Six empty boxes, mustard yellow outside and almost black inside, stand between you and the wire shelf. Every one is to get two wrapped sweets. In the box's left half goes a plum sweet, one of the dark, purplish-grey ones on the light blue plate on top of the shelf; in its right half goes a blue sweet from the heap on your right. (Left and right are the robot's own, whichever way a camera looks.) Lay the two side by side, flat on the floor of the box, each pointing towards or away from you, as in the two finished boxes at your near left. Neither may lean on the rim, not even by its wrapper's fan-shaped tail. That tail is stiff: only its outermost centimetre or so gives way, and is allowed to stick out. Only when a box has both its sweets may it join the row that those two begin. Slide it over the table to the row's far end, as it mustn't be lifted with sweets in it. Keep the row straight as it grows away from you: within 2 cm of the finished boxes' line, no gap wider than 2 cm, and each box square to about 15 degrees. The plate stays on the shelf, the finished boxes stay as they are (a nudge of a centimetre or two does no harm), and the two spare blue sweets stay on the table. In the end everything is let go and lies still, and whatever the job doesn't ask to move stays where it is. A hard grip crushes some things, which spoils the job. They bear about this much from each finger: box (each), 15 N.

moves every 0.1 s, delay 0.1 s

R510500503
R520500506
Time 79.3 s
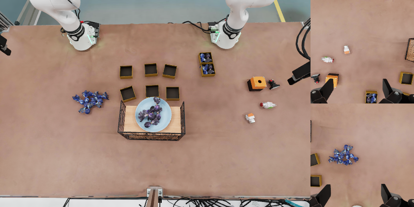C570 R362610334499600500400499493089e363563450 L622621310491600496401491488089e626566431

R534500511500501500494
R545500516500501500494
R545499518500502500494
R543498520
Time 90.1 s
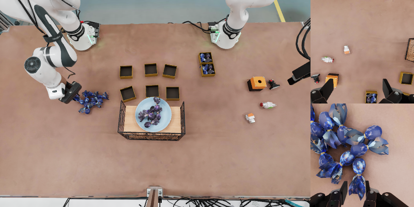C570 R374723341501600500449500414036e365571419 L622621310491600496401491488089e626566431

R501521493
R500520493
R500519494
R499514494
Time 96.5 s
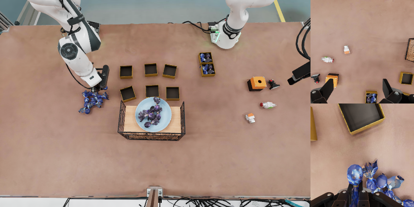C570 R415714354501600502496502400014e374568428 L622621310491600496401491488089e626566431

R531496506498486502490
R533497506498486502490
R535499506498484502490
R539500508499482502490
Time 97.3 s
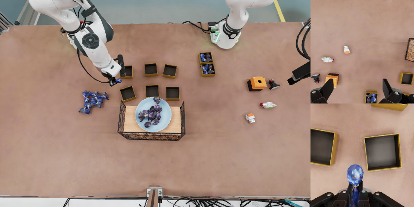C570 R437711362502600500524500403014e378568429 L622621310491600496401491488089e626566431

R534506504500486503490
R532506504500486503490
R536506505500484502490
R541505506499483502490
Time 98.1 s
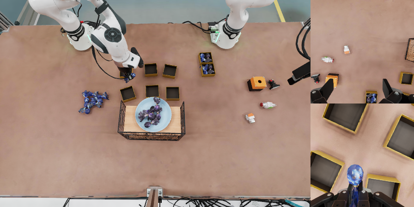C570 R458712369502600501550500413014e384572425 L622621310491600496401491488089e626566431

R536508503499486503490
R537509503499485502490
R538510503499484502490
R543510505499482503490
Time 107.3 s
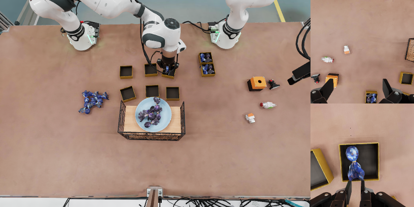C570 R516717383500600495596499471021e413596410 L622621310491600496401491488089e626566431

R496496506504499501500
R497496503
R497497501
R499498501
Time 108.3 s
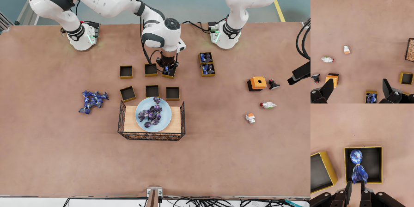C570 R515716385499600500596501472021e412595410 L622621310491600496401491488089e626566431

R466493485500507500500 L479500529500498500500
R458490481499509499500 L473500540500497499500
R455488481499510498500 L470499547500496499500
R467490488498508498500 L478499539500497499500
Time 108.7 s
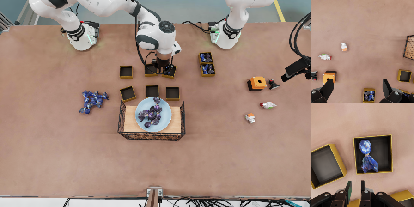C570 R506715380498600501594503466021e407592410 L616621314491600497401491488089e626565435

R467491489498508498500 L480500540499496499500
R467491489498509498500 L480502540499496499500
R463491487499511498500 L476503543499496499500
R469492488499510498500 L479503536499497499500
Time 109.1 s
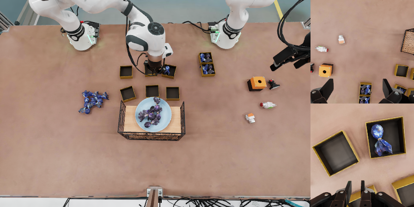C570 R495712376498600501591502460021e400586412 L609620324492600498401492485089e625563444

R467491486498510498500 L477502536498496500500
R466491486498510498500 L475502537498496500500
R462491485498511498500 L472503540498495500500
R470491487498509498500 L476503534498496500500
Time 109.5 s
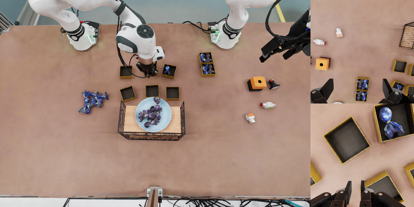C570 R484711371497600501587503451021e395581414 L602620333494600498402493483089e624563452

R468491486498509498505 L474502535498496501500
R467491485498509498505 L472502536498496501500
R463491483498510497505 L468502538499496502500
R471492485498508497500 L474502533499496502500
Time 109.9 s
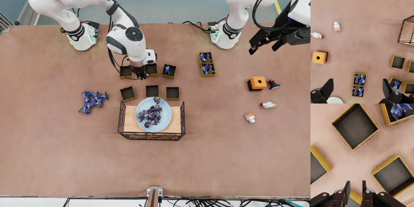C570 R473709367497600502582503443025e389577416 L595620342495600498402495481089e624563459

R468492483497508498500 L476502532499496502500
R467492482497508498500 L477502531499496501500
R463492481498509498500 L475503532499496501500
R470492483498507498500 L479502527499497501500
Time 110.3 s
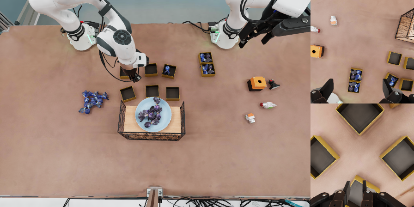C570 R462709363498600502577503436026e385574419 L587620349495600497402495479089e623564464

R468492481497507498500 L481502525499497502500
R467493480497508498500 L484502523500497502500
R463493479497509498500 L484503523500497502500
R470493482497507498500 L487503520500497502500
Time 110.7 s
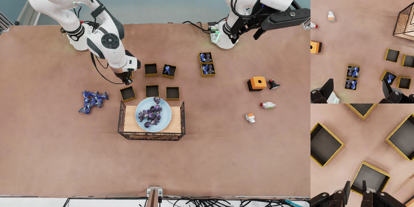C570 R451708358498600503571503430026e381572421 L582620354496600497403495478089e623564468

R469493480497507498500 L483504524500497501495
R468493480497508498500 L479506527500496501495
R463494478497509498500 L474507531500496501495
R471494481496507498500 L479506528500496501500
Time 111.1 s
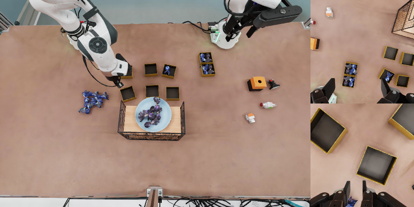C570 R440708354498600503565503424026e378571423 L577621358496600498403496476084e623565470

R469494480496507498500 L477511529499496501500
R468494480497507498500 L475516530499496502500
R463494478497508499500 L471521533499495502500
R470494480497507499500 L477519527499496502500
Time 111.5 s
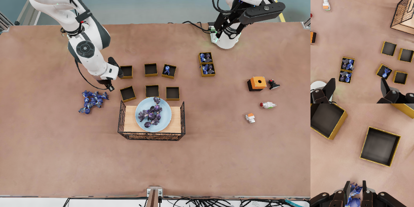C570 R429708349498600503558503419026e376570425 L569624365497600499403496474084e623565473

R469494479497507499505 L478522525499496501500
R468494479497508498505 L478525524499495501500
R463494477497509498505 L475530525499495502500
R470494480496507499500 L480525521498495502500
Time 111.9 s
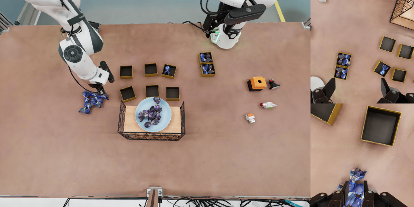C570 R418707344499600503551503414031e374569425 L562630371497600499404497472084e622566475

R469494479496507499500 L481528521498495502500
R468495479497507499500 L482530521498495502500
R463495476497508499500 L480534522498495502500
R470495479497507499500 L484528519498496501500
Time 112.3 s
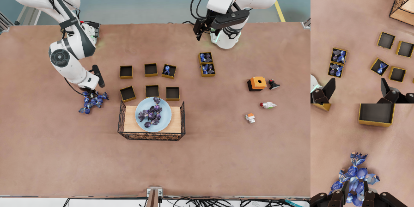C570 R407707340499600503543503410031e371569425 L555639376497600499405497470084e622566476

R469495478497507499500 L485530518498496501500
R469494477497507499500 L484532517499495501500
R465494474497508499500 L481537518499495502500
R473494477497506499500 L485530515499496502500
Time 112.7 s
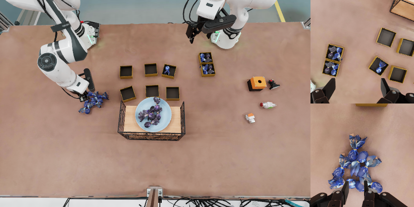C570 R396708336499600503536503407031e369569424 L550648381498600499405498467084e621567477

R479494478497505499500 L484533514499496502500
R484495480497504499500 L483535514500495502500
R485496479497504499500 L479541515500495501500
R489497481498503499500 L483534512501496501500
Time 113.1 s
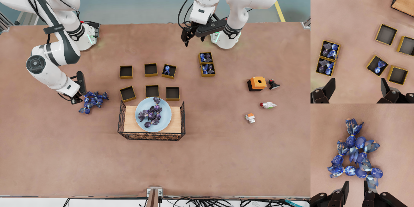C570 R388707333499600502530502405031e367569424 L546657384499600497406498465084e620567478

R494497483498502499500 L481536512501496501495
R499498486 L480537512502496502495
R502499487 L477542514501495502495
R503499488 L481534513502496502500
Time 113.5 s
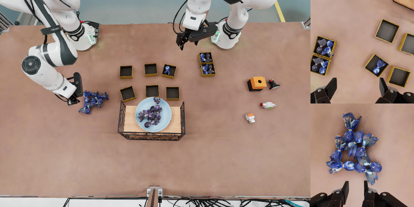C570 R385706332499600502528502404031e367569424 L541667387500600497407499463079e618566475

R503499488 L481535513502496502500
R503500489 L480537513501496502500
R502502491 L478541514501495502500
R502503494 L484534512501496501500
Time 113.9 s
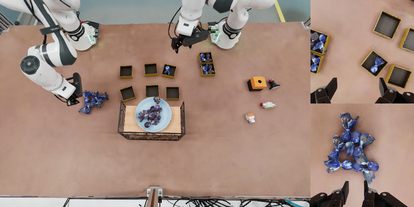C570 R385705330499600500528501404031e366569423 L535677391499600498408498461079e616565469

R502504497 L484535511501496500500
R503504498 L484537508501496500500
R502502499 L483542508500496499500
L487535505
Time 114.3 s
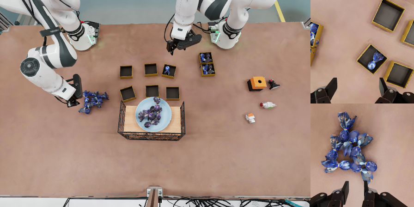C570 R385706328500600501528501404031e366570422 L530687396498600499409498458079e613564463

L486537506
R500498501 L484538506500497500500
R500498501 L481542508500496500500
R500498501 L484534508501497500500
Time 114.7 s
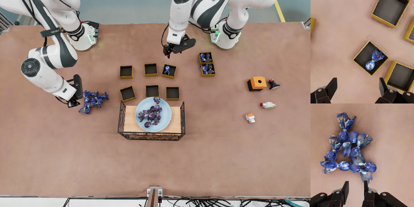C570 R386707328500600501528501404031e366570421 L526697398500600498410499456079e610564452

R499498501 L483535510502497501500
R499498501 L482532508502498501500
R499498501 L481529507501497501500
R499498501 L481526508502498501500
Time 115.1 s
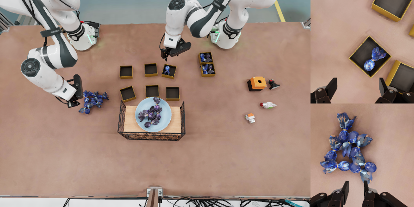C570 R386707328500600501528501404031e366570421 L523707401501600498411500454079e607566438

R499498501 L482522507502498501500
R499498501 L485519505
R499498501 L487515503
R499498501 L489512502
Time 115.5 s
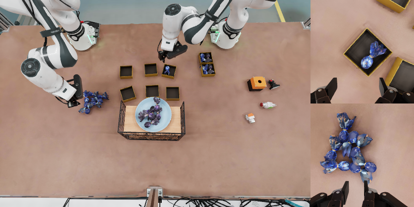C570 R386707328500600501528501404031e366570421 L519714403500600500412500453079e605570428

R500498501 L490511502
R500498501 L491510502499498501500
R500499502 L491510502
R500499502 L491510502
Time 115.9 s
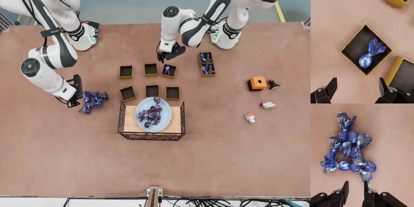C570 R386706328500600500528500404031e366570421 L518717404500600500412500452079e603571424

R500500502 L492507501
R500500502 L493505500
R500500502 L494503499
R500500502 L495502498
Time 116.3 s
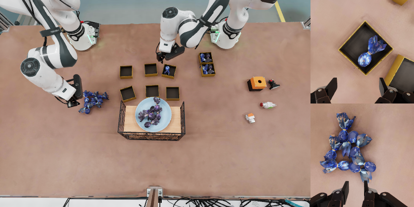C570 R386706328500600500528500404031e366570422 L517718405500600500413500451079e602572423

R500500502 L496502498
R500500502 L496502499
R500500502 L498502500
hold
